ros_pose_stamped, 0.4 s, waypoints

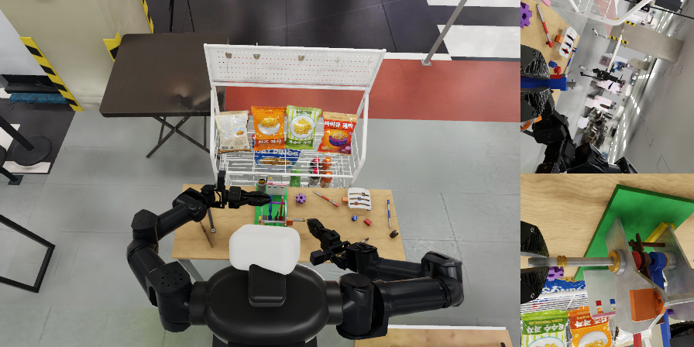R 387 -205 76, 77 47 -43, 50 -3 87, 11. L 442 -24 187, -6 -100 0, -94 6 34, 12. Camera -112 20 1347, 50 -1 -86, 0 -100 1
right_pose: {position: {x: 0.3870, y: -0.2052, z: 0.0761}, orientation: {x: 0.515, y: 0.670, z: 0.498, w: 0.196}}
right_gripper: {position: 0.0110}
left_pose: {position: {x: 0.4423, y: -0.0241, z: 0.1872}, orientation: {x: 0.566, y: -0.423, z: 0.389, w: 0.591}}
left_gripper: {position: 0.0124}

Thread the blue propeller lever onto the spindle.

right_pose: {position: {x: 0.3872, y: -0.1994, z: 0.0761}, orientation: {x: 0.515, y: 0.670, z: 0.498, w: 0.196}}
right_gripper: {position: 0.0000}
left_pose: {position: {x: 0.4447, y: -0.0234, z: 0.1888}, orientation: {x: 0.567, y: -0.424, z: 0.391, w: 0.589}}
left_gripper: {position: 0.0000}
